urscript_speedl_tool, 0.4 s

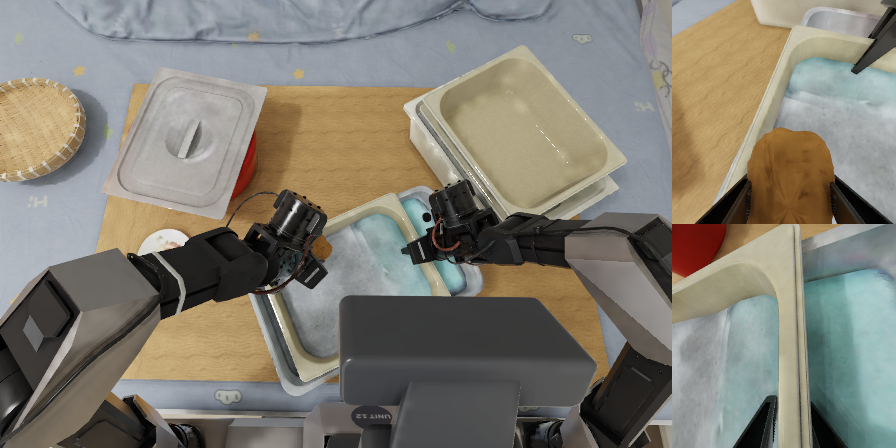R 153 677 148, -44 89 8, 84 38 39, 16. L -47 610 127, 27 93 25, 68 0 -73, 45. Camera 763, 0 96 29, 100 0 0

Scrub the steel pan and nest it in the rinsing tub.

speedl(in_tool([0.000, 0.000, 0.000, 0.00, 0.00, 0.00]), a=5) # right
rq_move(255) # right
speedl(in_tool([0.054, 0.058, 0.024, -0.05, 0.01, 0.07]), a=5) # left
rq_move(179) # left
